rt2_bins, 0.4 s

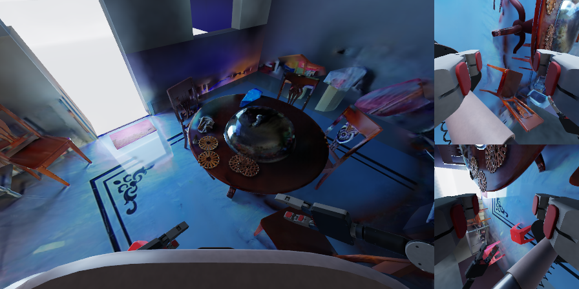R 337 -332 194, 51 57 -64, -45 -46 -77, 106. L 232 177 92, 56 -50 -67, 48 -46 75, 106. Base. Camera 79 -1 950, 66 0 -75, 0 -100 1

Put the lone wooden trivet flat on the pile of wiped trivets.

0 128 128 128 128 128 128 0 129 128 128 128 128 127 0 144 132 125
